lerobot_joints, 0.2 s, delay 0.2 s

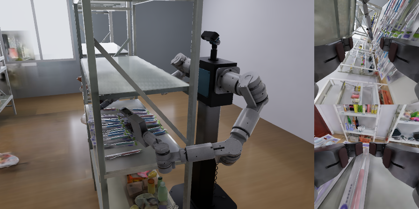R joints 127 -46 48 101 23 -46 -144, 771 -456 60, 87 18 -47, 20 -98 0, 20. L joints 35 66 -35 -48 35 -65 -7, 631 61 173, 16 -99 -4, -22 0 -98, 99. Camera 892 1350 733, -32 -88 -34, -94 34 0
{"right_j1.pos": 126.8, "right_j2.pos": -45.8, "right_j3.pos": 47.7, "right_j4.pos": 101.2, "right_j5.pos": 23.0, "right_j6.pos": -46.1, "right_j7.pos": -144.2, "right_grip.pos": 20, "left_j1.pos": 35.1, "left_j2.pos": 65.7, "left_j3.pos": -35.5, "left_j4.pos": -47.5, "left_j5.pos": 34.6, "left_j6.pos": -64.7, "left_j7.pos": -6.5, "left_grip.pos": 97}

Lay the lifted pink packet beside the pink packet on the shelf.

{"right_j1.pos": 122.9, "right_j2.pos": -46.6, "right_j3.pos": 51.9, "right_j4.pos": 102.8, "right_j5.pos": 15.4, "right_j6.pos": -40.7, "right_j7.pos": -141.7, "right_grip.pos": 20, "left_j1.pos": 35.1, "left_j2.pos": 65.7, "left_j3.pos": -35.5, "left_j4.pos": -47.5, "left_j5.pos": 34.6, "left_j6.pos": -64.7, "left_j7.pos": -6.5, "left_grip.pos": 97}
